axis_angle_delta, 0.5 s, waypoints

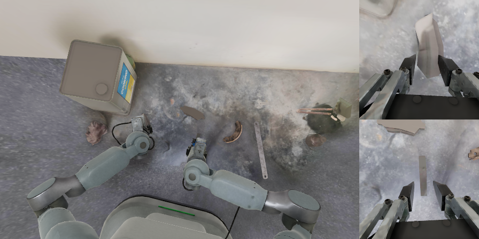R 327 -30 107, 35 0 -94, 0 -100 -1, 35. L 369 250 52, 30 14 -94, 39 -92 -1, 36. Camera 280 39 1268, 13 3 -99, 22 -97 0

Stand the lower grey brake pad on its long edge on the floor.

right position: 0.2 0.0 0.2; rotation: 0.43 0.81 0.39 0.4; gripper: 3.6
left position: 0.2 0.0 0.9; rotation: -0.33 -0.93 0.14 0.7; gripper: 0.0
